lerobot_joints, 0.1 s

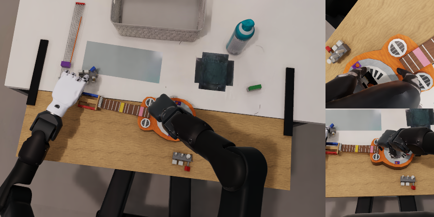R joints -105 -19 130 14 36 6 2, 450 -5 71, -30 -7 -95, 64 73 -25, 56, tips -17 85 170, -16 160 178, -33 104 137, -39 104 115, -53 104 115. L joints -29 39 -22 8 59 -3 -4, 541 271 79, 36 -31 -88, 75 -46 47, 23, tips 42 109 147, 41 160 145, 50 116 106, 63 116 91, 86 113 82. Camera 297 -33 1038, 20 3 -98, 14 -99 0
{"right_j1.pos": -104.6, "right_j2.pos": -18.8, "right_j3.pos": 130.2, "right_j4.pos": 14.2, "right_j5.pos": 35.9, "right_j6.pos": 6.1, "right_j7.pos": 2.1, "right_grip.pos": 84, "right_thumb_x.pos": -16.9, "right_thumb_y.pos": 84.8, "right_thumb_z.pos": 169.5, "right_index_x.pos": -16.1, "right_index_y.pos": 159.9, "right_index_z.pos": 177.7, "right_middle_x.pos": -33.4, "right_middle_y.pos": 104.2, "right_middle_z.pos": 136.6, "right_ring_x.pos": -38.9, "right_ring_y.pos": 104.4, "right_ring_z.pos": 115.4, "right_little_x.pos": -53.4, "right_little_y.pos": 104.1, "right_little_z.pos": 114.8, "left_j1.pos": -29.1, "left_j2.pos": 39.0, "left_j3.pos": -22.0, "left_j4.pos": 7.9, "left_j5.pos": 58.7, "left_j6.pos": -3.4, "left_j7.pos": -4.0, "left_grip.pos": 39, "left_thumb_x.pos": 41.6, "left_thumb_y.pos": 109.2, "left_thumb_z.pos": 147.2, "left_index_x.pos": 41.2, "left_index_y.pos": 160.4, "left_index_z.pos": 145.2, "left_middle_x.pos": 50.0, "left_middle_y.pos": 116.5, "left_middle_z.pos": 106.4, "left_ring_x.pos": 62.6, "left_ring_y.pos": 115.8, "left_ring_z.pos": 91.1, "left_little_x.pos": 85.6, "left_little_y.pos": 113.3, "left_little_z.pos": 82.1}

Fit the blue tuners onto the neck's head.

{"right_j1.pos": -103.2, "right_j2.pos": -18.3, "right_j3.pos": 131.5, "right_j4.pos": 13.1, "right_j5.pos": 35.9, "right_j6.pos": 5.9, "right_j7.pos": 3.6, "right_grip.pos": 90, "right_thumb_x.pos": -16.9, "right_thumb_y.pos": 85.3, "right_thumb_z.pos": 169.4, "right_index_x.pos": -16.1, "right_index_y.pos": 159.3, "right_index_z.pos": 177.8, "right_middle_x.pos": -33.4, "right_middle_y.pos": 104.2, "right_middle_z.pos": 136.6, "right_ring_x.pos": -38.9, "right_ring_y.pos": 104.4, "right_ring_z.pos": 115.3, "right_little_x.pos": -53.4, "right_little_y.pos": 104.1, "right_little_z.pos": 114.8, "left_j1.pos": -31.7, "left_j2.pos": 37.8, "left_j3.pos": -21.0, "left_j4.pos": 10.5, "left_j5.pos": 53.1, "left_j6.pos": 0.0, "left_j7.pos": -10.1, "left_grip.pos": 47, "left_thumb_x.pos": 41.6, "left_thumb_y.pos": 109.4, "left_thumb_z.pos": 147.1, "left_index_x.pos": 41.1, "left_index_y.pos": 160.3, "left_index_z.pos": 145.1, "left_middle_x.pos": 50.0, "left_middle_y.pos": 116.5, "left_middle_z.pos": 106.4, "left_ring_x.pos": 62.6, "left_ring_y.pos": 115.8, "left_ring_z.pos": 91.1, "left_little_x.pos": 85.5, "left_little_y.pos": 113.3, "left_little_z.pos": 82.0}
